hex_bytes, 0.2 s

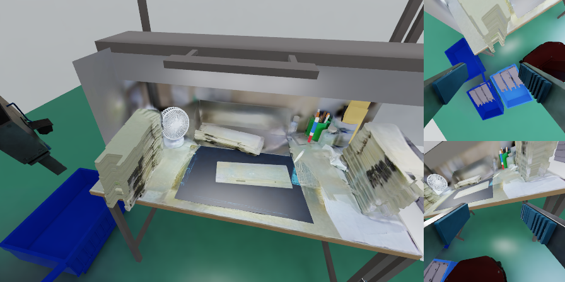R 380 540 153, -1 36 93, 95 31 -11, 74. L -376 317 351, 3 95 30, 74 18 -64, 74. Base. Head 0 37. Camera 656, 0 60 80, 100 0 0

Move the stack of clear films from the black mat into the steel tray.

80080080080080080000080080080080080080000087D7DB846800800
